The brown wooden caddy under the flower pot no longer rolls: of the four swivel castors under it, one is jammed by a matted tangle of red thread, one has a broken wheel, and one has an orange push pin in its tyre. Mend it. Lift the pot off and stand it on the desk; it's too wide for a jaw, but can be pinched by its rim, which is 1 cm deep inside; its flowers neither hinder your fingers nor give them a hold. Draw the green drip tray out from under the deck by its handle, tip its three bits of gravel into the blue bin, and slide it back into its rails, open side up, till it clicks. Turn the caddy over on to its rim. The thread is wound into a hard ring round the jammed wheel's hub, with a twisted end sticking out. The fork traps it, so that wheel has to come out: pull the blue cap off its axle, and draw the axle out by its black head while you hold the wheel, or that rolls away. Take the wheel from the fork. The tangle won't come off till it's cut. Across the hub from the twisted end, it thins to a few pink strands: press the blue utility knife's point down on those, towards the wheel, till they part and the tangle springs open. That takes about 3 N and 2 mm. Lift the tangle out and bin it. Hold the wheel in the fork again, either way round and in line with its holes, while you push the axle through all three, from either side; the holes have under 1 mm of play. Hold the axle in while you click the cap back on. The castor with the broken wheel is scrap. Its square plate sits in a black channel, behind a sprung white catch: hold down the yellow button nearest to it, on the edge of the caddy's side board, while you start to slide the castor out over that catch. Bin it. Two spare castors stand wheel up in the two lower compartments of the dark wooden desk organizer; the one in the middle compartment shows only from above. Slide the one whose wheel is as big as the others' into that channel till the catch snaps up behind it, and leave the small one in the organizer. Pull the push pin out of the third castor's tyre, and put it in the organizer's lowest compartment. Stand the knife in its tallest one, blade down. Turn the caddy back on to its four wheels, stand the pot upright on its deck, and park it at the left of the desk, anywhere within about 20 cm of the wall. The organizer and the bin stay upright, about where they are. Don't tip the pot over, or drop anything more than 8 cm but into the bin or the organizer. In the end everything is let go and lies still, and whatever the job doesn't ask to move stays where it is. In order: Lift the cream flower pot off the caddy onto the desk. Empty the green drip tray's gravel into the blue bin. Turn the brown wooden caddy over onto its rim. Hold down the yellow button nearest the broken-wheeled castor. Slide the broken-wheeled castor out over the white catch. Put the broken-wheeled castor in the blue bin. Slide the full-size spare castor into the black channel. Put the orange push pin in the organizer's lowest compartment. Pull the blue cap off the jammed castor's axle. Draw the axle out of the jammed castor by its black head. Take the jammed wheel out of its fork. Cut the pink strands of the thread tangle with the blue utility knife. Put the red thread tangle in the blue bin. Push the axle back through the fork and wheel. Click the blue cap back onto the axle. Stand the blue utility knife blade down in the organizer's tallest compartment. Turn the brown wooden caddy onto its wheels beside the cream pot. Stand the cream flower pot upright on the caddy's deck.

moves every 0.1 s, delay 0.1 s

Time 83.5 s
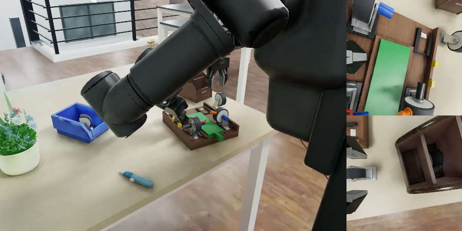C528 R544609532500600501589499545053e621534516 L509622476537586535567501426000e471558379

L500504497
L500504497
L500504497
L500504497
L500504497
L500504497
R501515498 L500504497
R502530496498500500500 L500504497
R504534494 L500504497
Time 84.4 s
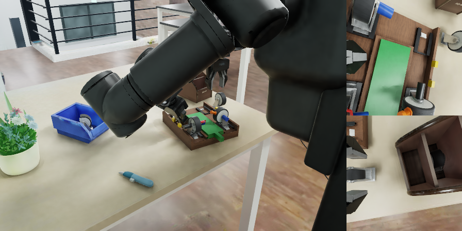C528 R544614531500600500589500545053e621536515 L509622476537586535567501426000e471558379

R503531497 L500504497
R500527499 L500504497
R500523499 L500504497
R500518499 L500504497
R500515499 L500504497
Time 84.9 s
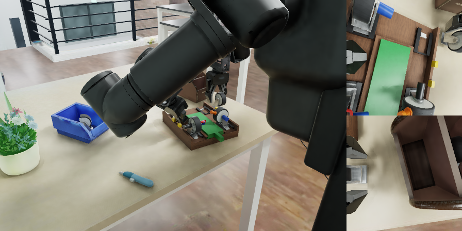C528 R544626530500600499589500545053e618540514 L509622476537586535567501426000e471558379

R500512499 L500504497
R500510499 L500504497
R500508500 L500504497
R500506499 L500504497
R500505500 L500504497
